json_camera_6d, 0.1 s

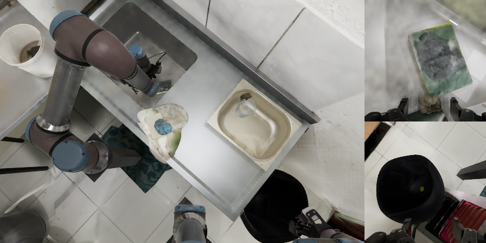R 456 398 820, 0 18 98, -100 -8 1, 63. L -181 -245 1316, 14 30 94, -17 95 -28, 64. Camera 1893, 0 -17 -98
{"right": {"position": [0.456, 0.398, 0.820], "rotation": [-0.078, 0.982, -0.175, -0.997, -0.077, 0.012], "gripper": 0.063}, "left": {"position": [-0.181, -0.245, 1.316], "rotation": [0.976, 0.116, -0.183, -0.165, 0.945, -0.281], "gripper": 0.064}}

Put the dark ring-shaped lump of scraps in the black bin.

{"right": {"position": [0.456, 0.398, 0.820], "rotation": [-0.078, 0.982, -0.174, -0.997, -0.077, 0.013], "gripper": 0.063}, "left": {"position": [-0.179, -0.244, 1.318], "rotation": [0.976, 0.115, -0.185, -0.165, 0.945, -0.282], "gripper": 0.064}}
